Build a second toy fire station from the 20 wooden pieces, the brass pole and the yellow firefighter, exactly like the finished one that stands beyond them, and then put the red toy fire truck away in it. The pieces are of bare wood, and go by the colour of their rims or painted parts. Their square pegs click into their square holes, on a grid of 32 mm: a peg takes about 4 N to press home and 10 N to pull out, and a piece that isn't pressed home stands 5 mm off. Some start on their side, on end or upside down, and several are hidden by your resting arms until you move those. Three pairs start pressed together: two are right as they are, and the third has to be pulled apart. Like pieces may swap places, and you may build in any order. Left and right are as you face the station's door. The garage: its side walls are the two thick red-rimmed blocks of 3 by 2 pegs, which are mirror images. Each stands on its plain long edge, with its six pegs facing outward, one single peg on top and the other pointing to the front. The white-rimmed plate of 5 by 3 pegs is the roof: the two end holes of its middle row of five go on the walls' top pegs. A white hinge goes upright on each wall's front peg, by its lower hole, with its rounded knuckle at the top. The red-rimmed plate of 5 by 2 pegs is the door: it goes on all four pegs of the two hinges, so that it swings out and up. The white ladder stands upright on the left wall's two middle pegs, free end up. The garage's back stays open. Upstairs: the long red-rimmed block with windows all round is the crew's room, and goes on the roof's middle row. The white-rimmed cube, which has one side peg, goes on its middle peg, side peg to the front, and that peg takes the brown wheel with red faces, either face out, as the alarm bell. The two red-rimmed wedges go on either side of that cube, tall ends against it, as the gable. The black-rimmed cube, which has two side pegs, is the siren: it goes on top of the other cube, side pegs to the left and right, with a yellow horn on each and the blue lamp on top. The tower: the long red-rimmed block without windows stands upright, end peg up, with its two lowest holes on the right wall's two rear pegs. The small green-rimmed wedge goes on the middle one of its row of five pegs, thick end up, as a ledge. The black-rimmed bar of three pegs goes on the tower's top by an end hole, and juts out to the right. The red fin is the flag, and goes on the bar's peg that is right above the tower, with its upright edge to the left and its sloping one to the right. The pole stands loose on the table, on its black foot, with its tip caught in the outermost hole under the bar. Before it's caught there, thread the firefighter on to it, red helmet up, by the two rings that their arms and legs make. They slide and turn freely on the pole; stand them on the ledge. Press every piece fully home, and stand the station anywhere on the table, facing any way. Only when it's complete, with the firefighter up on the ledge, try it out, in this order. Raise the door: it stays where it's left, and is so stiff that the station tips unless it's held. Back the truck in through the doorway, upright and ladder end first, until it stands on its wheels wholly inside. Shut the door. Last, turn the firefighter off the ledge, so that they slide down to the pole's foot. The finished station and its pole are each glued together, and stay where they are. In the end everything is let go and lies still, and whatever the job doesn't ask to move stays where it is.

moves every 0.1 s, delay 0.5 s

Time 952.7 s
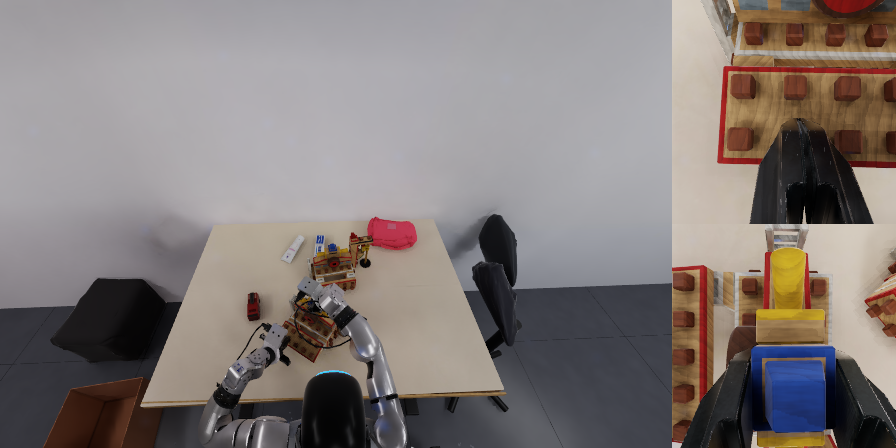C546 R483711357456586525549500587031e522674311 L465726336539561570587501451000e427710273

R498499498
R498499498
R498499499
R498500499
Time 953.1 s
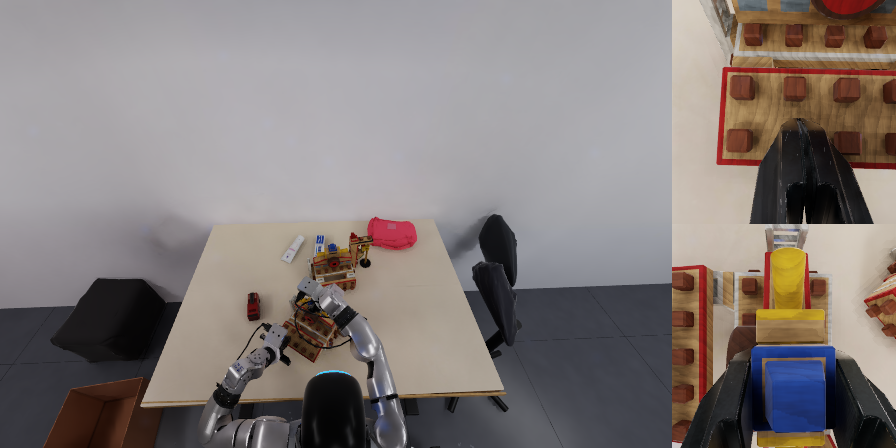C546 R483711357456586525549500587031e523674311 L465726336539561569587500451000e427710273

R498499499
R498499498
R498499498
R498499498
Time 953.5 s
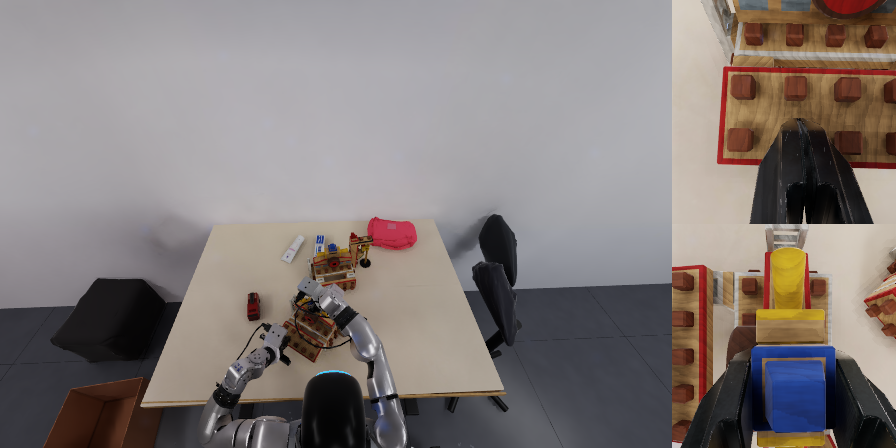C546 R483711357456586525549499587031e523674311 L465726336539561569587500451000e427710273

R498500499
R498500499
R498499499 L500500500500500500524
R498499498 L500500500500500500524
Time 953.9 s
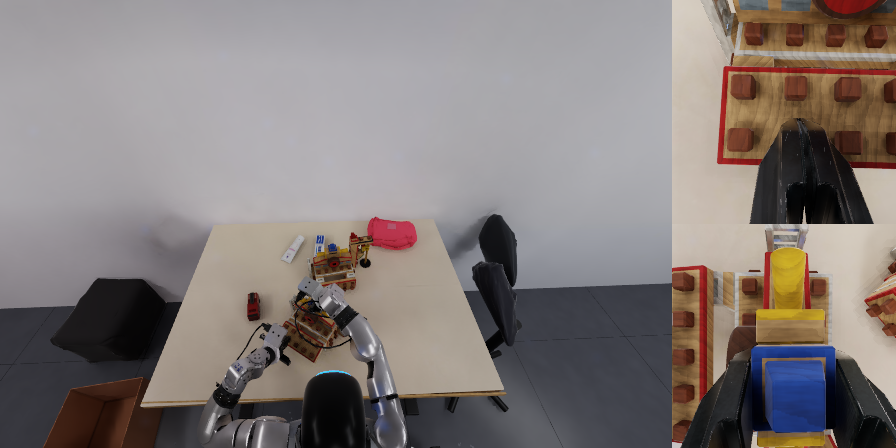C546 R483711357456586525549500587031e523674311 L465726336539561569587500451000e427710273

R498499498 L500500500500500500517
R498499499
R498500499
R498499499
